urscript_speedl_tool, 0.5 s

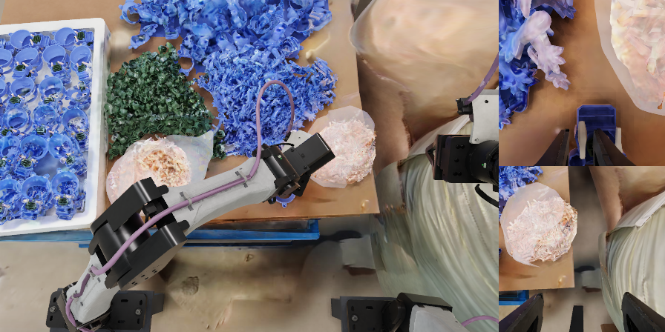R 328 530 199, 0 88 47, 100 0 0, 55. L 87 772 242, 15 93 34, 91 1 -42, 16. Camera 807, 0 95 31, 100 0 0

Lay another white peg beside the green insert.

speedl(in_tool([0.000, 0.000, 0.000, 0.00, 0.00, 0.00]), a=5) # right
rq_move(99) # right
speedl(in_tool([0.039, -0.002, -0.097, 0.00, 0.00, 0.00]), a=5) # left
rq_move(209) # left
